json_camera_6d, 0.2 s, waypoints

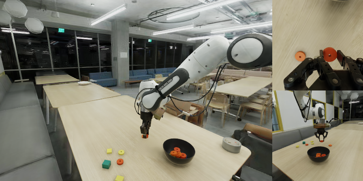R 61 276 823, 1 97 26, -41 24 -88, 35. Camera 550, 1 -97 -24
{"arm": {"position": [0.061, 0.276, 0.823], "rotation": [0.912, 0.101, -0.398, -0.411, 0.239, -0.880], "gripper": 0.035}}

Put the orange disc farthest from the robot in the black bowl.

{"arm": {"position": [0.111, 0.270, 0.785], "rotation": [0.919, 0.099, -0.382, -0.395, 0.223, -0.891], "gripper": 0.000}}
